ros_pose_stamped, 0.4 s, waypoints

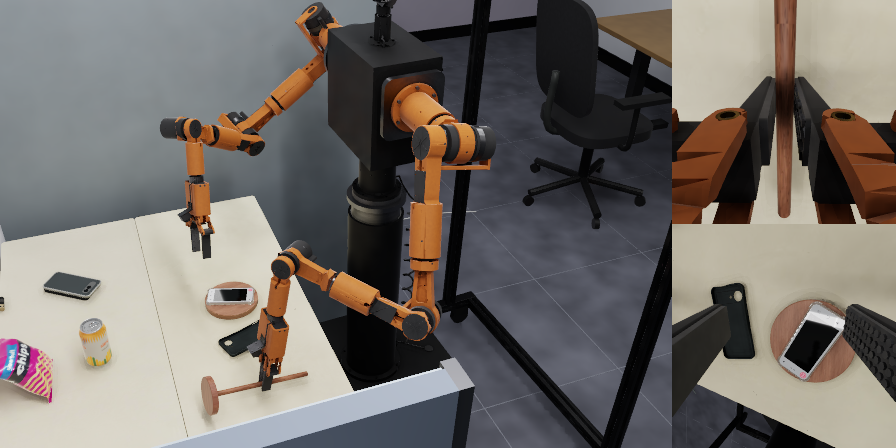R 492 -9 183, 12 35 -93, 15 -93 -33, 70. L 445 355 45, 18 1 -98, 6 -100 0, 11. Base. Camera 753 1531 1319, -32 -76 -56, -92 38 0
right_pose: {position: {x: 0.4919, y: -0.0093, z: 0.1827}, orientation: {x: -0.980, y: -0.065, z: -0.072, w: 0.174}}
right_gripper: {position: 0.0702}
left_pose: {position: {x: 0.4448, y: 0.3550, z: 0.0453}, orientation: {x: -0.995, y: -0.032, z: -0.092, w: 0.002}}
left_gripper: {position: 0.0112}
base: {forward: 0.0000, left: 0.0000, turn_left: 0.000}

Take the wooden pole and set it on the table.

right_pose: {position: {x: 0.4920, y: -0.0094, z: 0.1826}, orientation: {x: -0.980, y: -0.065, z: -0.071, w: 0.175}}
right_gripper: {position: 0.0725}
left_pose: {position: {x: 0.4453, y: 0.3560, z: 0.0316}, orientation: {x: -0.996, y: -0.028, z: -0.088, w: 0.003}}
left_gripper: {position: 0.0000}
base: {forward: -0.0001, left: 0.0001, turn_left: 0.001}
